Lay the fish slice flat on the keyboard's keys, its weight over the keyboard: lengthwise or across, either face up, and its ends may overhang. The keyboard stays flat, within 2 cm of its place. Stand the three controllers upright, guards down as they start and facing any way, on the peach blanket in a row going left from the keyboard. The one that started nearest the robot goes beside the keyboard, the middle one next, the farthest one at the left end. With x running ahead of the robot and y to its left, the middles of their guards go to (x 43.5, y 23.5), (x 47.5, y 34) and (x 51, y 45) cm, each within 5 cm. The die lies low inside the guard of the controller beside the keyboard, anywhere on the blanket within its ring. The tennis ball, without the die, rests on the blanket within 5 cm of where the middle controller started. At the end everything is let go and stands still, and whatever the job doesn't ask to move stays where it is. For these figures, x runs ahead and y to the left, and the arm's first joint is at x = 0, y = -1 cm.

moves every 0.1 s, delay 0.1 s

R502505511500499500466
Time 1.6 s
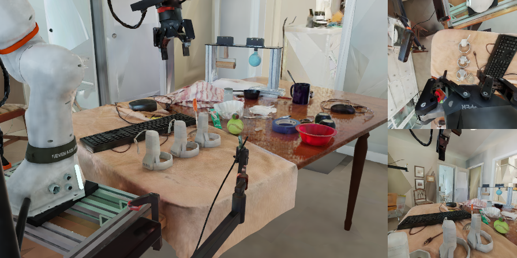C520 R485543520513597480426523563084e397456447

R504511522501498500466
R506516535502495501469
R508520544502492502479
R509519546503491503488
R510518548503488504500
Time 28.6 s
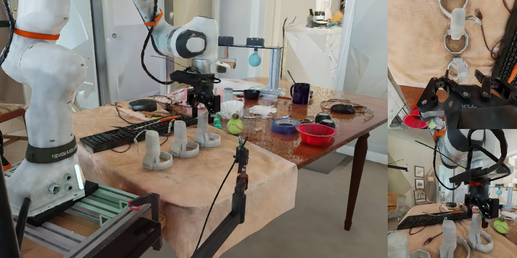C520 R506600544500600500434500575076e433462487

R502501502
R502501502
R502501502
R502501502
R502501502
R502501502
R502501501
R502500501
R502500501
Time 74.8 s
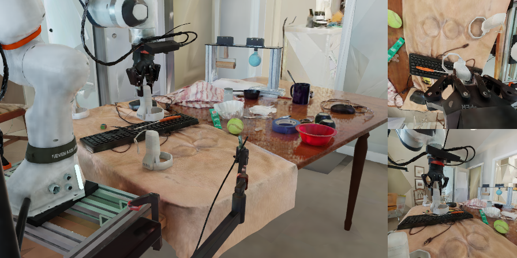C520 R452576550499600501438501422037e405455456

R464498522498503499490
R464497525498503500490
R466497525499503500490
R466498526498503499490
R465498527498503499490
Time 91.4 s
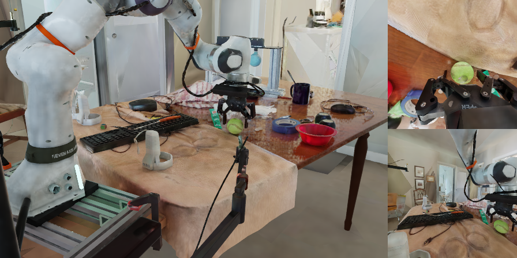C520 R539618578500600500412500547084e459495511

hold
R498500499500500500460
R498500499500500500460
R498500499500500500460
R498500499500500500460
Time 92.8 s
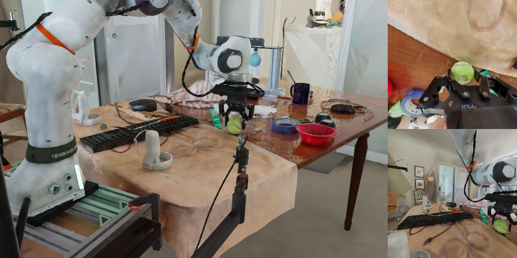C520 R539618579500600500412500547064e458495511

R498500498
R498500498
R498500498
R498500498
hold
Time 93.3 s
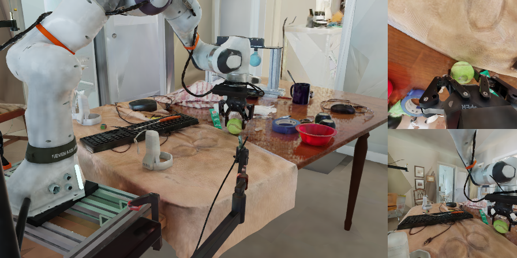C520 R539618579501600501412500547064e458495511

hold
R499487498
R498474498
R487464486
R475455473
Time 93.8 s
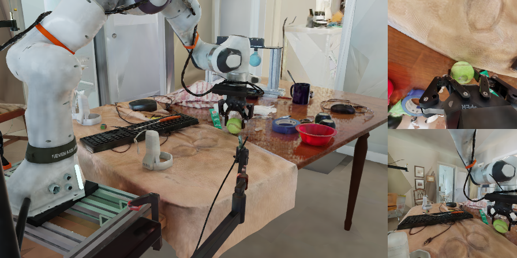C520 R538615578501600501412500548064e457492509

R466461464
R462470459
R464479459
R466487459
R467490460
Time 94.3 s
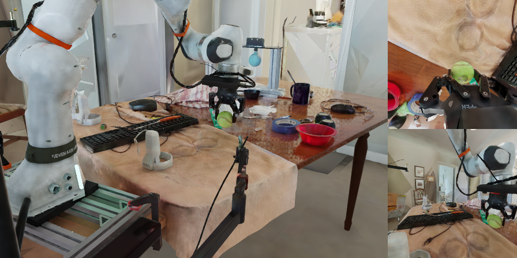C520 R525607566498600500412498548064e449479502

R470490461
R471489461
R472488460
R474487461
R474487461
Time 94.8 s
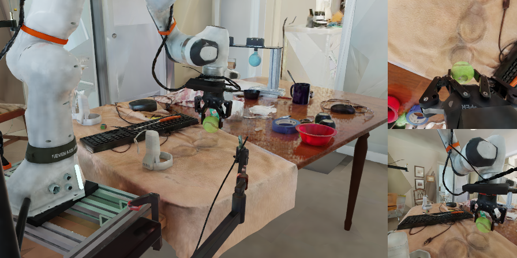C520 R511608551497600500412498548064e441469493

R474487462
R476487463
R476489464
R476490463
R477491465
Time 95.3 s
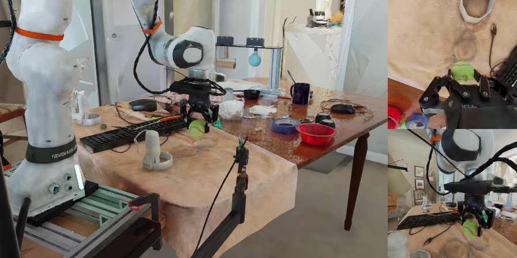C520 R498608537497600500412498548064e434462485

R480498468
R486503474
R491506479
R496506484
R502503489
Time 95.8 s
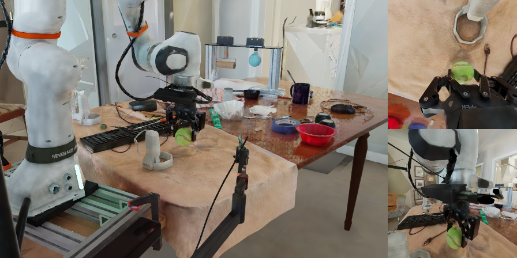C520 R489612528498600500412498548064e430460481

R507503495
R511502499
R514503501
R515504502
R516506503
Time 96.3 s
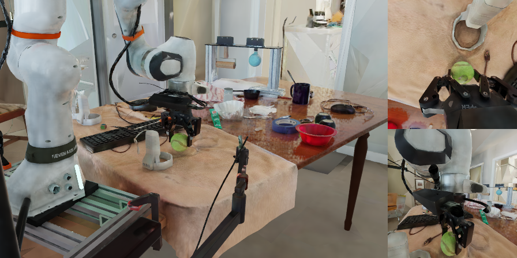C520 R487614526498600500412498547064e431460481

R516508503
R516508503
R516505504
R515502504
R516500505
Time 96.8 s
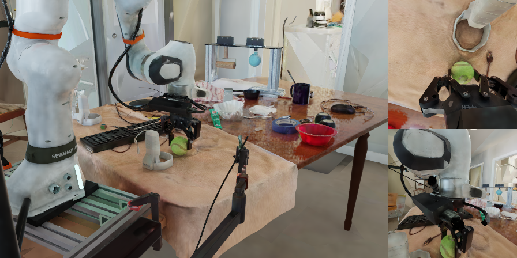C520 R487617525499600500412499547064e432461482

R516499505
R516499505
R516499505
R516499505
R516499505
R515499505
R512500504
R508500503
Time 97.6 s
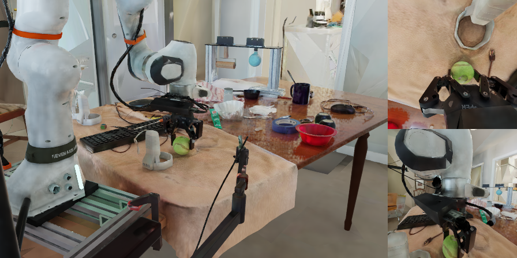C520 R489616526500600501412500548064e433461483

R505501502
R504500502
R504500502
R504499501
R503499501
R503499501
R503499501
R503499501
R503499501
R503499501
R502500501
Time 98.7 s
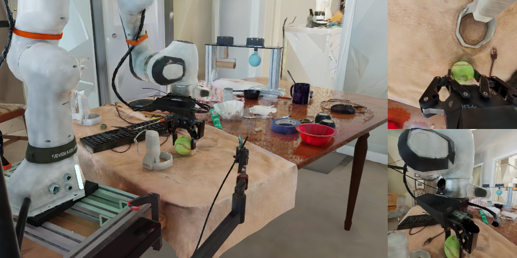C520 R491616526500600501412500548064e434462483

hold
hold
hold
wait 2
R499499500499501501514
R499499500499501501512
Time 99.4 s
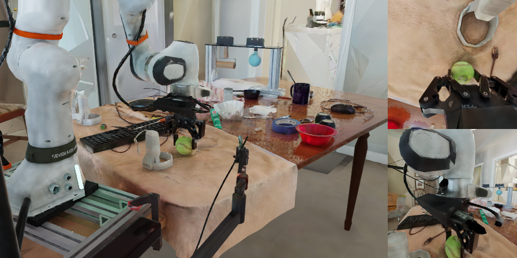C520 R491617526501600501412500547064e434462484

R499499500499501501512
R499499500499501501505
R498489500
R498478500
R497460500
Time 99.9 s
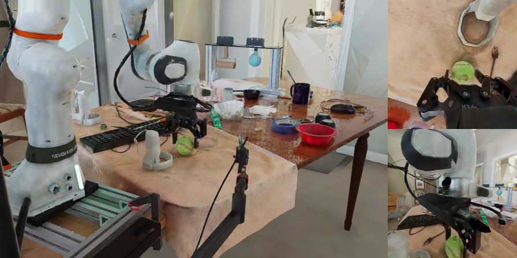C520 R492616526500600500412500547075e432461482

R496444500
R492432497501503500500
R487427493501505499500
R478432483501509499500
R469438474501511499500
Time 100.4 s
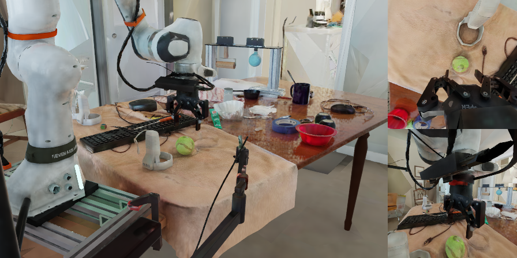C520 R492593525499600499414500551075e419456469

R461455466501512499500
R457469460502512499500
R460480462502511499500
R459489461501508499500
R461494463501506499500
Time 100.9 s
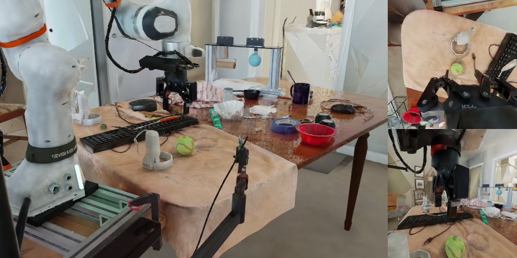C520 R482583515499600499420500560075e403455454

R463497465501504499500
R471498474501503499500
R475499477502503499500
R478499480501502498500
R480500480
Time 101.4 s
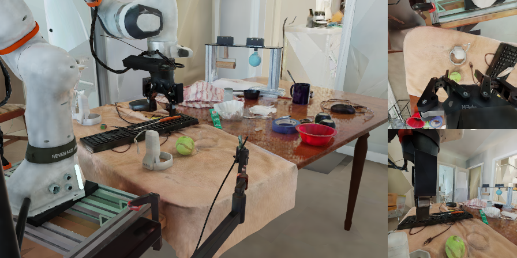C520 R473582506499600499421500562075e391458444

R481501482
R483501484
R485501486
R486501487
R487501487
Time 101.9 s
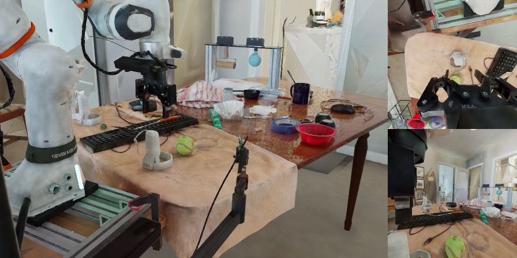C520 R469582502499600499421500562075e385461440

R488501488
R490501489
R492501492
R493501493
R494502494
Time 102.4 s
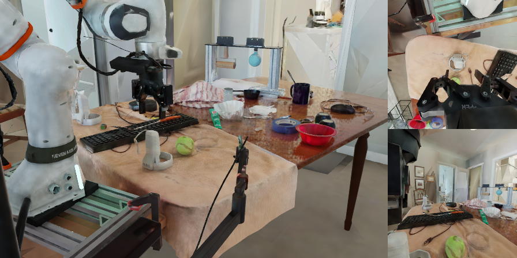C520 R467582500500600499422500562075e382462437

R495502494
R495502495
R495502495
R495502495
R495502495
R495502495
R496502495
R497501497
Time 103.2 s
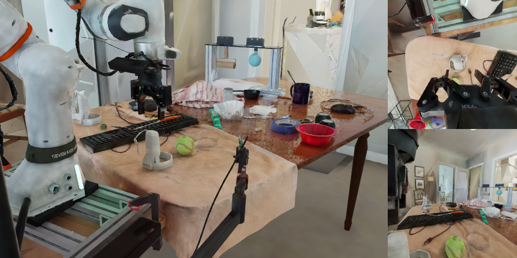C520 R466582499500600500422500563075e380463437

R498500498
hold
hold
hold
hold
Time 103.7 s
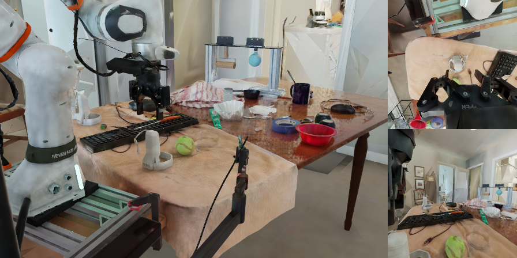C520 R466582499500600500422500563075e379464436

hold
R501509500500501500500
R501517500
R502526501500502500500
R503531502
R504532503
R504528503500502501500
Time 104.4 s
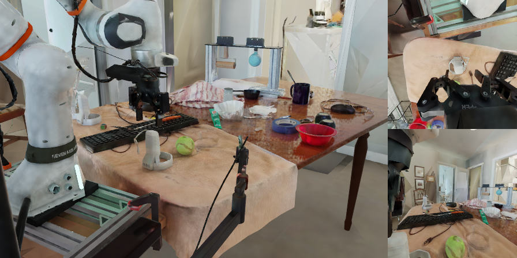C520 R466589498501600499423501564075e384462437

R502525506
R501521507e550499476
R500518508e544501476
R500514509
R501512509
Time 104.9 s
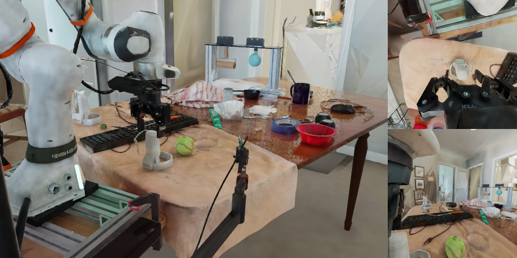C520 R465596497499600499423500564075e396460433

R503512507
R503512506
R503510505e519496507
R502508505e516497505
R502505506
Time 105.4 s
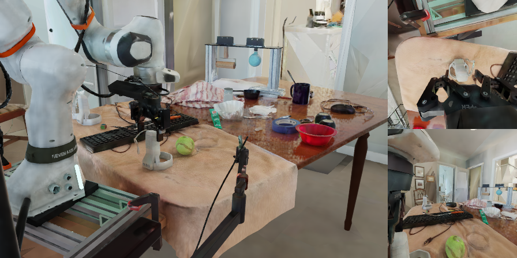C520 R465598497499600499423500564075e400460432

R503503506
R504503506
R504503505
R504503505
R504503505
R504503505
R504503505
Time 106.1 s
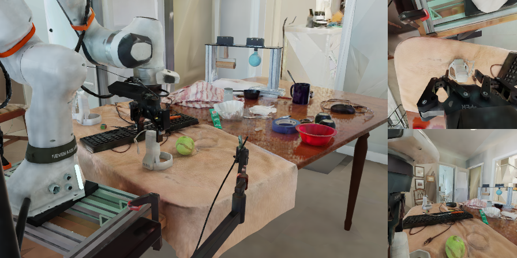C520 R465599498499600500423500564075e402460432

R503502504
R503501503
R504500501
R504499501
R504499500
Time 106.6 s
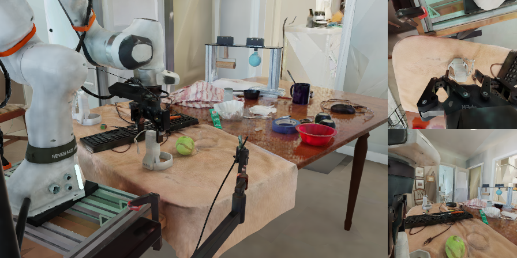C520 R465600499499600500424500565075e403460433

R503499500
R503499500
R503499501
R503499501
R503499501
R503498500
R503498500
R502498500
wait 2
R501499500500500500460
R501499500500500500460
R501499500500500500460
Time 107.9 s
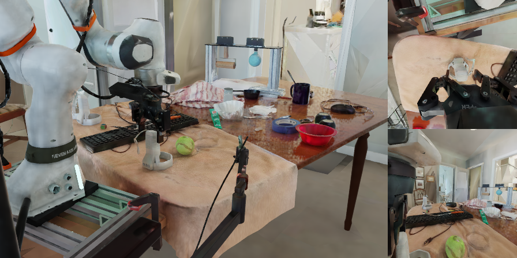C520 R466600499500600500424500565063e404460433

R501499500500500500460
R501499500500500500460
R501499500500500500460
R500499500500500500467
R500500500500500500469
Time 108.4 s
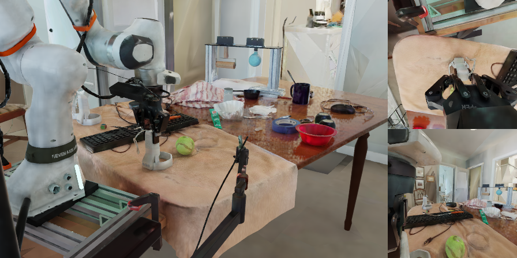C520 R466599499500600500424500565032e403460433

R500500500500500500469
R500500500500500500469
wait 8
R500486500
R500473500
R498452503
R494436508
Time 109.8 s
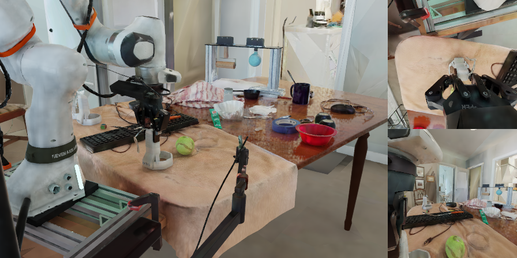C520 R467596498500600498424501565031e401462430

R481435523
R468441535503501500490
R461459541
R459475541
R463486537
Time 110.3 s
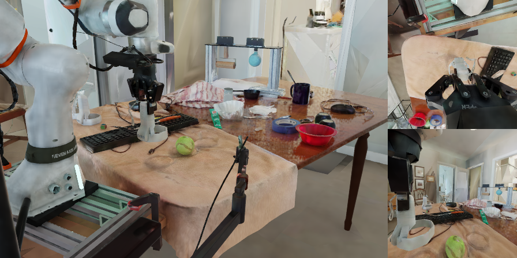C520 R459577510501600501424500565032e396468418

R465492535
R467495535e519490512
R469496535
R469498538
R469498540
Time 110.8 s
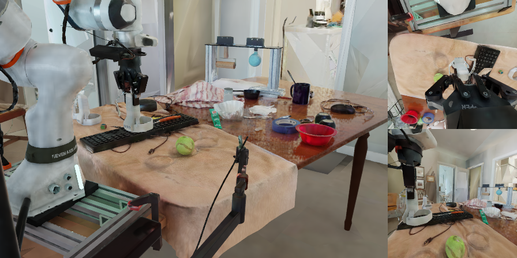C520 R446576524500600501424500565032e403466421

R470499539
R470499540
R470500541
R471500540
R470500541
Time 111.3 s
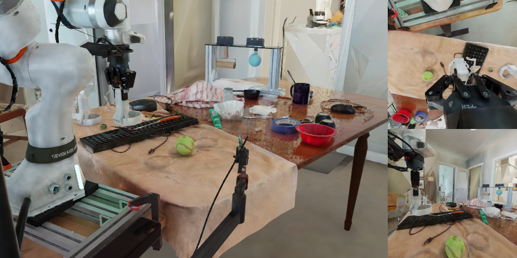C520 R436575537501600501424500564032e408461430

R469500541
R469501541
R469501541
R469501542
R469501541
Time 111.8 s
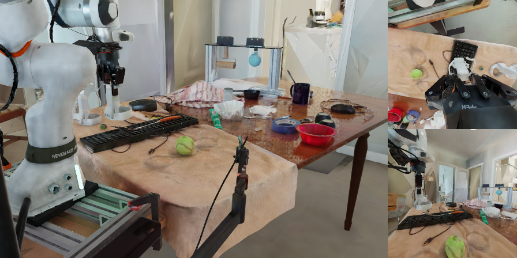C520 R425575550501600501424500564032e411457444

R468501542
R467501542
R468501542
R467503542
R467504542
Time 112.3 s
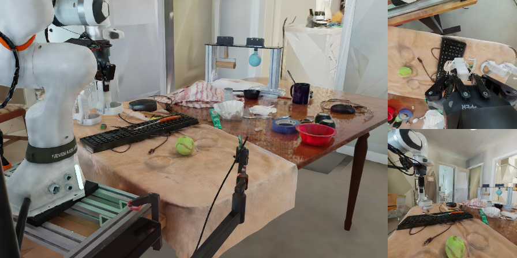C520 R413575566501600501423500564032e410455460

R467504541
R469513539
R470522537
R473527533
R480534523
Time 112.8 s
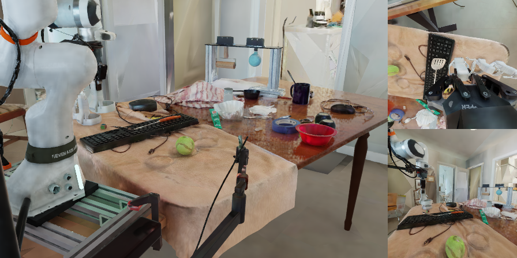C520 R404580577502600501423501564032e408455473

R487536515
R492535508
R494529505
R494521503
R495516502
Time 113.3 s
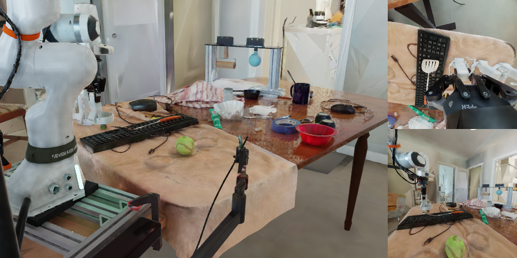C520 R402592581502600500423502564031e407457485

R495512502
R495510501
R495510500
R495509500
R495509500
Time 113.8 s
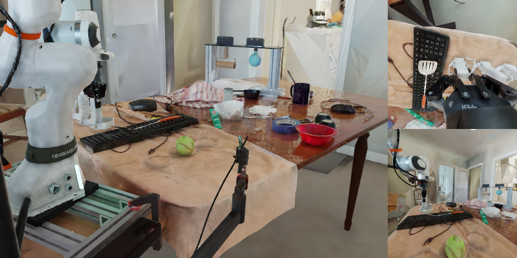C520 R402597581502600500423502564031e406459489

R495509499
R495507499
R495504499
R495501499
R495500499
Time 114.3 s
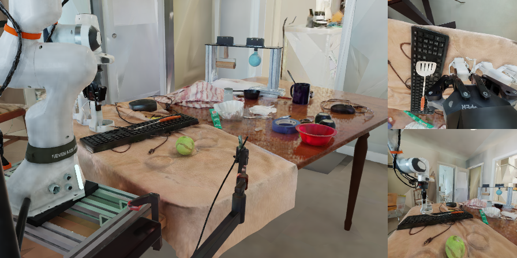C520 R402599582502600500424501564031e406459491

R495500499
R496500498
R499500498
hold
R502500498
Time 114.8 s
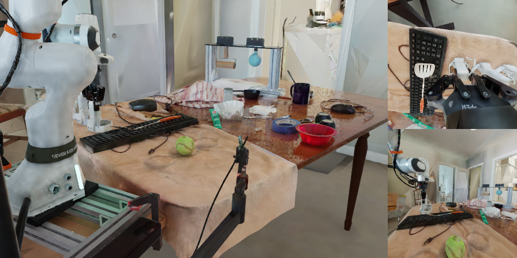C520 R400599582500600500424500566031e406459491

R502500498
R501500498
R501500498
hold
hold
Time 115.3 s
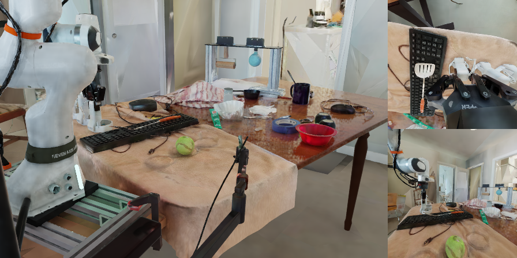C520 R401599582500600500425500566031e406459491

hold
hold
hold
hold
hold
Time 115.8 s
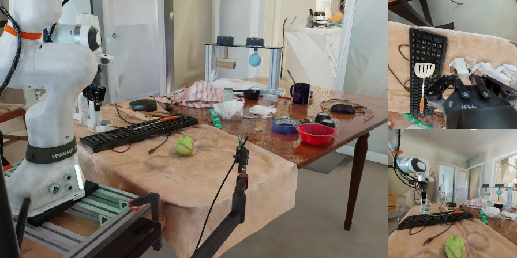C520 R401599582500600500424500565031e406459491

hold
hold
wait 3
R500499499500500500540
R500499499500500500540
R500499499500500500540
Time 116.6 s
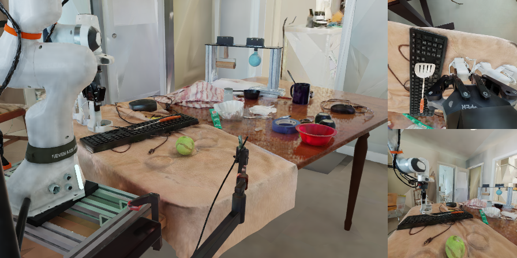C520 R401600581500600500424500565040e406459491

R500498500500500500540
R500488501500500500536
R500478502500500500527
R501461501500500500518
R503448500499500500508
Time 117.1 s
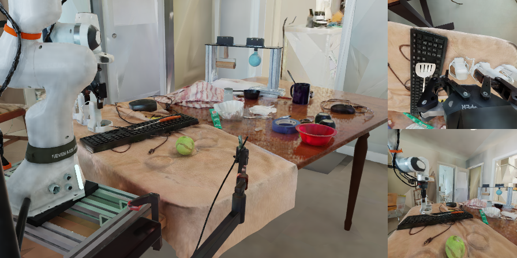C520 R401596581499600501424499565085e407458487

R513441500
R523439500
R537448500
R547456499
R545470500
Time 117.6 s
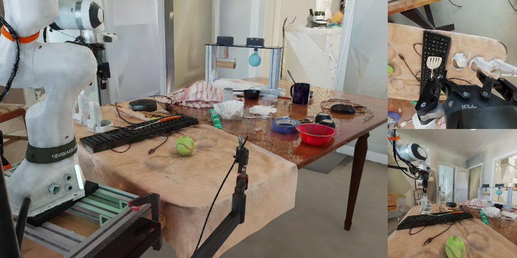C520 R408576580499600501424498565084e408455475

R537481501
R527488502
R520492502
R517493503
R516493503
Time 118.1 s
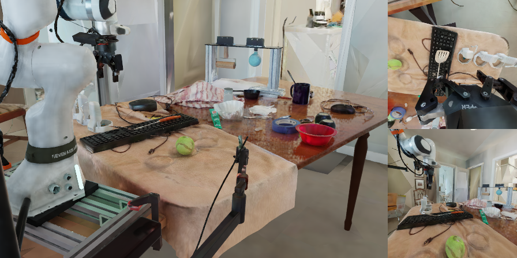C520 R418572579498600501424498565084e410455471

R516493503
R516492503
R517492503
R515493503
R512494503498500497500
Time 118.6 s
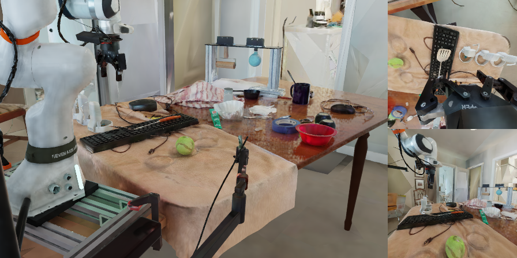C520 R421571579498600501424497565084e410455471

R510495503498499497500
R508495503498499497500
R508495504498500498500
R508495504
R508495503
R508495503
R508495503
R508495503
R508495503
R507496504
